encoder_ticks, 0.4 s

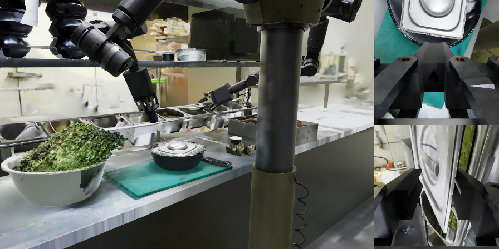R joints -68 66 57 -72 18 18 113, 676 -269 219, 86 24 -45, -46 -1 -89, 30. L joints -107 -51 136 -119 -52 80 13, 354 291 245, 2 -39 -92, -92 -37 14, 0. Camera -590 922 444, 75 -63 -19, -65 -76 0
1274,2795,2694,1234,2250,2248,3329,30,830,1466,3598,688,1455,2958,2199,0

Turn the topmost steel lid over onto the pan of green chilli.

1385,2804,2634,1291,2369,2413,3303,41,830,1466,3598,688,1455,2958,2199,0
